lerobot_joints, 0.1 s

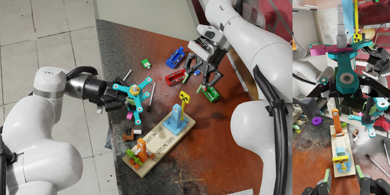R joints -18 36 4 -80 27 82 -137, 582 -251 218, -38 59 -72, 86 51 -4, 56. L joints 6 56 -11 -73 -64 72 -48, 581 -46 219, -50 -87 0, 87 -50 -1, 22. Camera 2 62 1208, 50 -13 -86, -25 -97 0
{"right_j1.pos": -18.4, "right_j2.pos": 35.7, "right_j3.pos": 4.1, "right_j4.pos": -80.5, "right_j5.pos": 26.6, "right_j6.pos": 81.7, "right_j7.pos": -136.8, "right_grip.pos": 64, "left_j1.pos": 6.0, "left_j2.pos": 56.1, "left_j3.pos": -10.7, "left_j4.pos": -73.3, "left_j5.pos": -63.8, "left_j6.pos": 72.3, "left_j7.pos": -48.2, "left_grip.pos": 25}

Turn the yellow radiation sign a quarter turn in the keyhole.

{"right_j1.pos": -19.5, "right_j2.pos": 36.1, "right_j3.pos": 4.5, "right_j4.pos": -80.6, "right_j5.pos": 27.3, "right_j6.pos": 81.8, "right_j7.pos": -139.9, "right_grip.pos": 64, "left_j1.pos": 6.0, "left_j2.pos": 56.1, "left_j3.pos": -10.7, "left_j4.pos": -73.3, "left_j5.pos": -63.8, "left_j6.pos": 72.3, "left_j7.pos": -48.2, "left_grip.pos": 0}
